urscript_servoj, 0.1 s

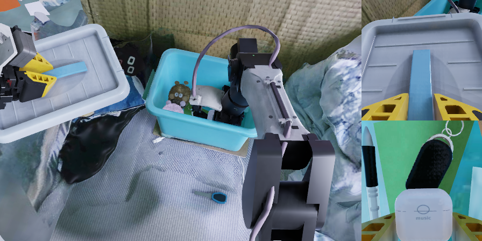R joints 11 138 116 -64 -12 -78, 469 -46 38, 3 23 -97, 100 -1 3, 44. L joints 38 111 109 -85 57 95, 379 292 262, 54 -64 -55, -80 -58 -12, 22. Camera 110 -15 704, 45 9 -89, 20 -98 0
servoj([0.1857, 2.4050, 2.0221, -1.1137, -0.2131, -1.3676]) # right
rq_move(134) # right
servoj([0.6657, 1.9410, 1.8992, -1.4812, 0.9991, 1.6562]) # left
rq_move(195) # left

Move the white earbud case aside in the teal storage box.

servoj([0.1786, 2.4182, 2.0119, -1.1085, -0.1838, -1.3611]) # right
rq_move(148) # right
rq_move(224) # left
